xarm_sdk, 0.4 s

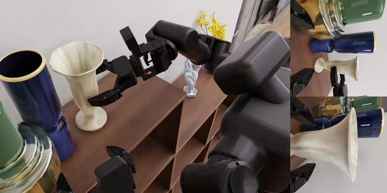R 444 200 527, 49 83 -26, 86 -51 0, 102. L 265 350 538, 94 -22 -27, -23 -97 -2, 105. Camera -37 497 1077, 44 -52 -73, -77 -64 0
right.set_servo_cartesian([444.2, 199.7, 526.8, 179.7, -74.9, 59.6])
right.set_gripper_position(824)
left.set_servo_cartesian([265.4, 350.2, 537.7, -175.9, -74.1, -17.3])
left.set_gripper_position(850)

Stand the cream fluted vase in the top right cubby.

right.set_servo_cartesian([450.3, 209.8, 524.4, 179.3, -74.9, 59.9])
right.set_gripper_position(267)
